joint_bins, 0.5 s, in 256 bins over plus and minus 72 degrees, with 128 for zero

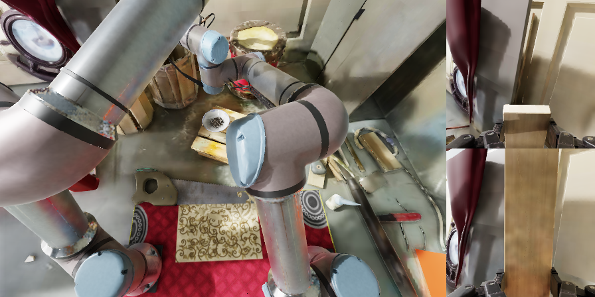R joints 110 -45 67 -194 -66 177, 777 248 375, 70 70 -15, 71 -71 1, 55. L joints 59 -67 54 -98 -34 116, 773 242 554, 60 60 -53, 70 -71 0, 55. Camera 76 7 764, 45 2 -89, 1 -100 -1

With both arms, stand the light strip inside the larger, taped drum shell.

128 128 128 129 128 128 219 128 128 128 128 128 128 42
